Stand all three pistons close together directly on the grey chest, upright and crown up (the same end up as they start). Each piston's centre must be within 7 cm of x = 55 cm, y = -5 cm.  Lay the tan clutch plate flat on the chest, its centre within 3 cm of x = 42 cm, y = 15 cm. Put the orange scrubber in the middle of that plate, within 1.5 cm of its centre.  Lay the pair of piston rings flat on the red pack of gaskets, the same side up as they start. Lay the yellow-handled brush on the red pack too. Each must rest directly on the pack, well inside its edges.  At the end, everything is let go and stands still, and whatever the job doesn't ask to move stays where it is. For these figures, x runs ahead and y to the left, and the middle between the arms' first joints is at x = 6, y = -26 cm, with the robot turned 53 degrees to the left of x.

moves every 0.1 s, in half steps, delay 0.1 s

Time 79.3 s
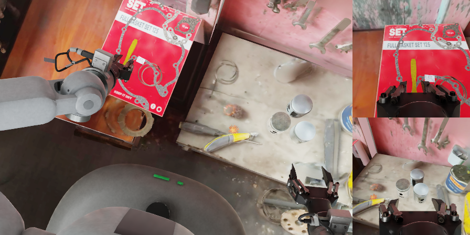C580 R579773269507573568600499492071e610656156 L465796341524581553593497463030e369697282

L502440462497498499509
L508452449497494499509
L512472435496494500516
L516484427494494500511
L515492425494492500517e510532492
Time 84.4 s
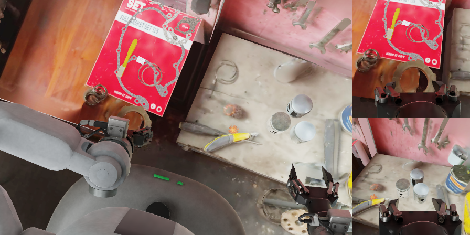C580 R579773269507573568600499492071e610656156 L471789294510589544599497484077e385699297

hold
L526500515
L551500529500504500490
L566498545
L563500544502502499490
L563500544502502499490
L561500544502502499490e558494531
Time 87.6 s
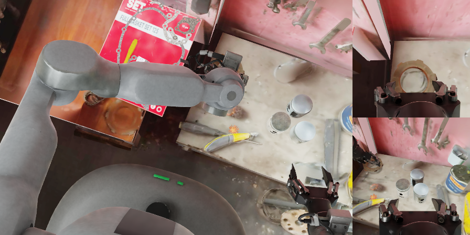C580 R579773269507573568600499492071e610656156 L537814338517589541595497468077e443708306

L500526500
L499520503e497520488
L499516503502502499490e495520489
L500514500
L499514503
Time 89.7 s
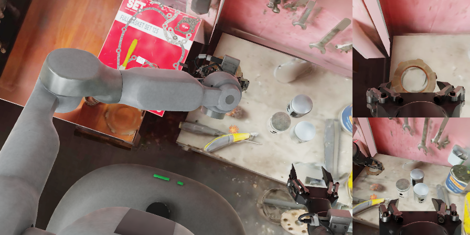C580 R579773269507573568600499492071e610656156 L536818337517590541594498467096e444712304

L511446448489490500493e498506496
L512466433484486502485e510518487
L515478425482482503489
L515482425482482503484
L514484428482482503489
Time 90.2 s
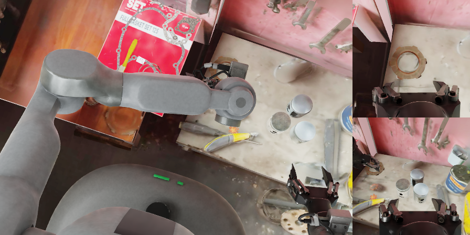C580 R579773269507573568600499492071e610656156 L537809322509594532598497479080e445712303

L511484431481480501483
L512484428481480501488
L507490458489490500493e516486507
L510490461491492499489e515478511
L503490464492490501490
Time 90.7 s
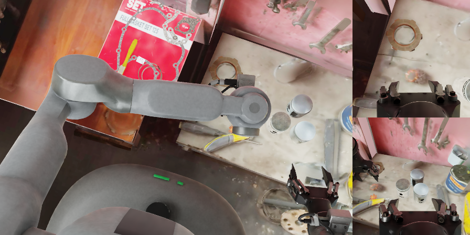C580 R579773269507573568600499492071e610656156 L540806306504598520600497494061e450714301

L506490457490490502493
L505492474494494500500
L505492481494494500490e508476514
L502494478494494500490e509472516
L503492486497496499493
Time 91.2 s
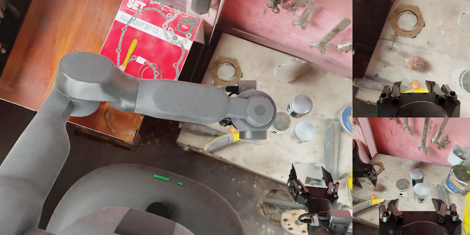C580 R579773269507573568600499492071e610656156 L541804298502599513600497502048e452711302

L501496482496496500500
L502496484
L501496487496496500500
L503494486496496500500e502490506
L503494486496496500500e504488505
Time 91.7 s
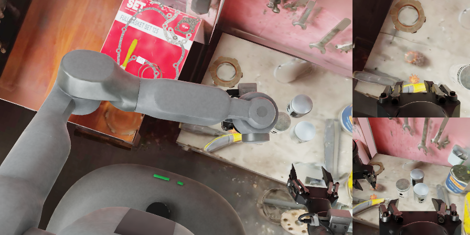C580 R579773269507573568600499492071e610656156 L541803295502599510600497506044e453710302

L503494490
L501498493
L501498497
hold
hold
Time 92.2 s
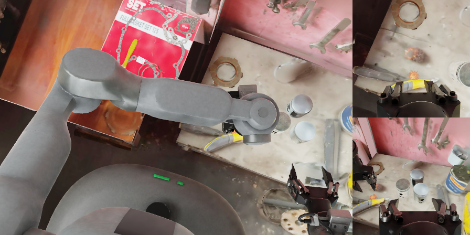C580 R579773269507573568600499492071e610656156 L542803293502600509600497507044e454709303

hold
L501522502
L502548506
L498564505
L498562505
L498548505
L497536503e500522483
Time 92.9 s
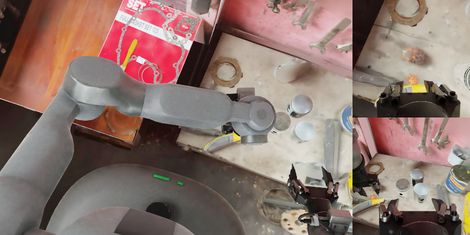C580 R579773269507573568600499492071e610656156 L543814294502600508600497507044e455713300

L497522503e499518487
L499514498
L503506501499500498460
L503502501499500498460
L501500502498498501468
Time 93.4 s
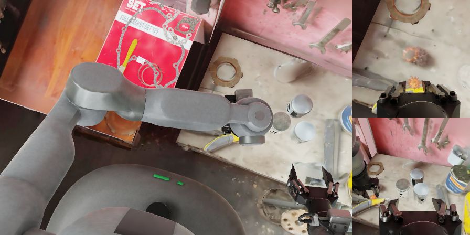C580 R579773269507573568600499492071e610656156 L542819294502600508600497507026e456716298

L499500503500498500482
L501500502500500500482
L500500500500500500482
L500464500
L500430500
L505442502
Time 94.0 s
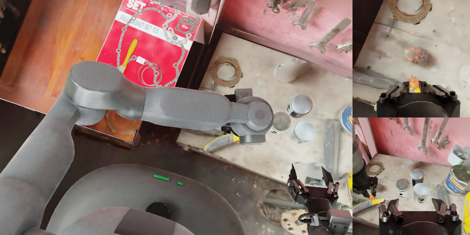C580 R579773269507573568600499492071e610656156 L542815294501600508600498508019e455715298

L504478500
hold
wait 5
L496500528503504501490
L494500554504506500490
L492498577506506500490
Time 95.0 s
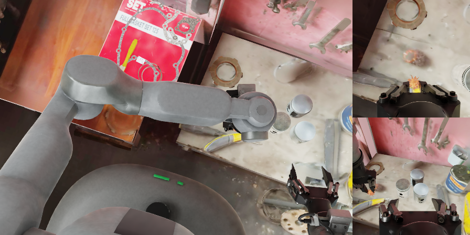C580 R579773269507573568600499492071e610656156 L542810297502600509600497505019e454712301

L490498577508506499490
L492498577508506499490
L493500572507506501490
L491500575507506501490
L492498577508506499490
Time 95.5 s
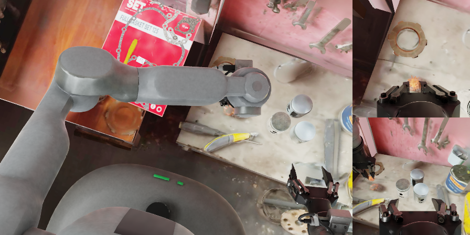C580 R579773269507573568600499492071e610656156 L540810314503599514600497499019e452708304

L491498575508506499490
L491500573509506501490
L495500545
L495502541504502500490
L498504542504504498490
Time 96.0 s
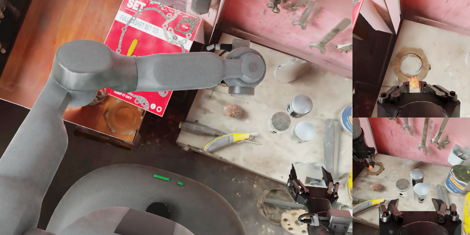C580 R579773269507573568600499492071e610656156 L538810329504598519600497494019e452706305

L495504547504504500490
L497504529
L499510518e503510492
L502516510e503516490
L502520504
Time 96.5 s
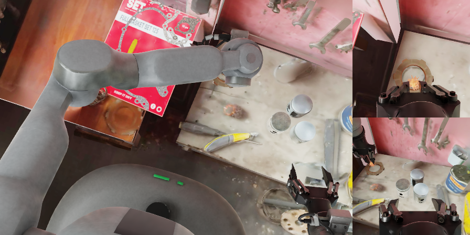C580 R579773269507573568600499492071e610656156 L537812336504598521600498492019e453706305

L504516505
L504512505
L502512506
L500514504
L500514504502502499490
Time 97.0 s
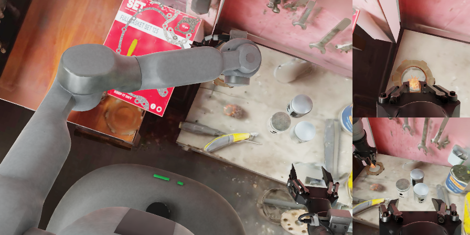C580 R579773269507573568600499492071e610656156 L537816337505598521600497492019e454708304

L502510504
L501504502500502500524
L501500502500500500524
L501500502500500500521
L503500501500500500507
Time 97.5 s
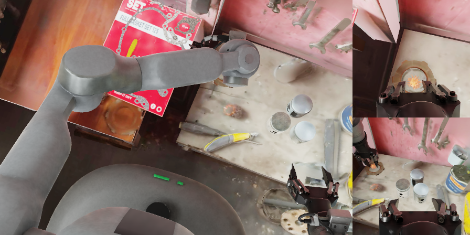C580 R579773269507573568600499492071e610656156 L537817338505598521600497491038e454708303

hold
hold
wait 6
L500474494
L498448486
L501432480
